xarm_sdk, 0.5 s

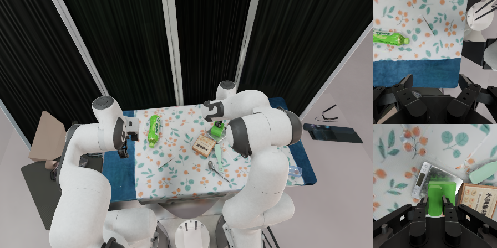R 541 -235 103, 1 1 -100, -85 53 0, 23. L 333 247 314, 2 2 -100, -100 0 -2, 85. Camera -161 6 1205, 55 -4 -84, -11 -99 -3
right.set_servo_cartesian([540.7, -235.3, 102.9, 180.0, 0.9, -121.9])
right.set_gripper_position(232)
left.set_servo_cartesian([332.5, 246.6, 314.3, -178.9, 0.9, -90.0])
left.set_gripper_position(849)

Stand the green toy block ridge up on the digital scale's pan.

right.set_servo_cartesian([542.0, -237.7, 95.2, 180.2, -0.2, -122.2])
right.set_gripper_position(2)
